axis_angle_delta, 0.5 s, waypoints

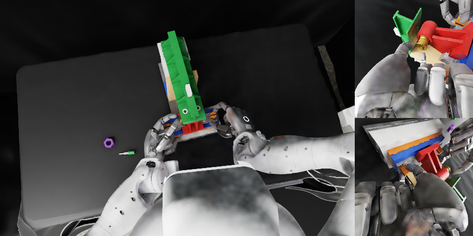R 417 -106 93, 34 54 -77, -85 53 -1, 16, tips -41 -84 193, -39 -110 194, -23 -78 94, -2 -80 88, 17 -86 79. L 404 25 164, 52 -81 27, 58 10 -80, 35, tips -54 74 191, -52 119 192, -27 82 91, -7 83 86, 12 89 76. Camera 188 52 1101, 23 -3 -97, -13 -99 0

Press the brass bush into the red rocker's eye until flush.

right position: -0.2 -0.1 -0.3; rotation: -0.52 0.85 -0.10 0.5; gripper: 0.8; thumb: 0.0 0.0 0.0; index: 0.0 0.1 0.0; middle: 0.0 0.0 0.0; ring: 0.0 0.0 0.0
left position: 0.0 0.1 0.0; gripper: 1.1; thumb: 0.6 1.3 -0.5; index: 0.5 -1.4 -0.4
